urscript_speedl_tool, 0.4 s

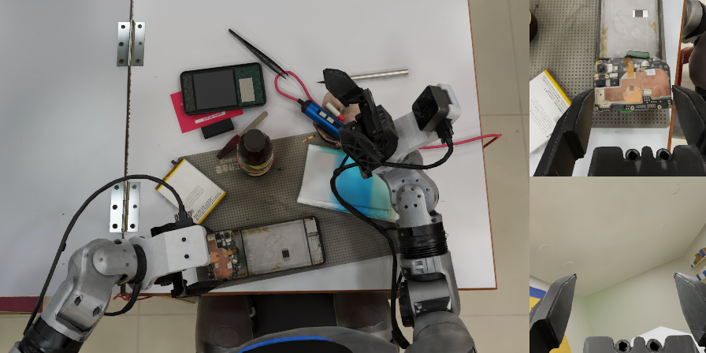R 82 659 237, -56 -80 22, -15 36 92, 83. L -74 862 86, 72 68 14, 22 -4 -97, 67. Camera 905, 0 97 23, 100 0 0

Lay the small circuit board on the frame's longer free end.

speedl(in_tool([0.000, 0.000, 0.000, 0.00, 0.00, 0.00]), a=5) # right
rq_move(0) # right
speedl(in_tool([-0.010, 0.001, 0.010, -0.01, -0.01, -0.01]), a=5) # left
rq_move(77) # left
